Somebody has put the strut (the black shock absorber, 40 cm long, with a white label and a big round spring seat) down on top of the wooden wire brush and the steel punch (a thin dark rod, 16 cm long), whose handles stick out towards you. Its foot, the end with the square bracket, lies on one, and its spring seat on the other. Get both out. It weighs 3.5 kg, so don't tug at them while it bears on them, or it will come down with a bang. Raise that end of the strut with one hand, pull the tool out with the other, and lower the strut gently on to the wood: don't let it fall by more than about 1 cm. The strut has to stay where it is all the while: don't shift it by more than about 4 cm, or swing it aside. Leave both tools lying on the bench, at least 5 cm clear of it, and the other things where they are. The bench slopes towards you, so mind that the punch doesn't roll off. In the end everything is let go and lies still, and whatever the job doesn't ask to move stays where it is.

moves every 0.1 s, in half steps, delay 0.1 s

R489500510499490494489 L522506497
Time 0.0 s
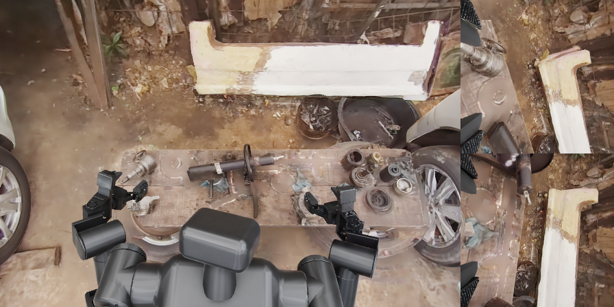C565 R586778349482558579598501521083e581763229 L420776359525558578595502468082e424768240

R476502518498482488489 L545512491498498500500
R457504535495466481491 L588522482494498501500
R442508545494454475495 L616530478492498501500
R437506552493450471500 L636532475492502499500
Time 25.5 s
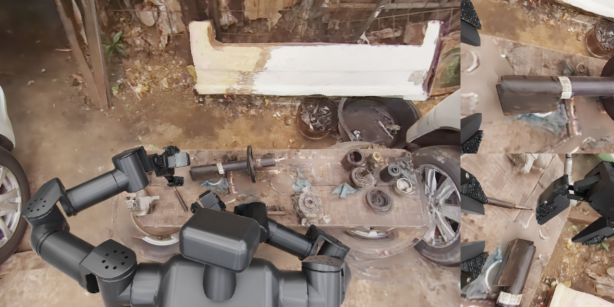C565 R478801344458566562581498558035e582763282 L459805378538587532516528405083e382721301

done
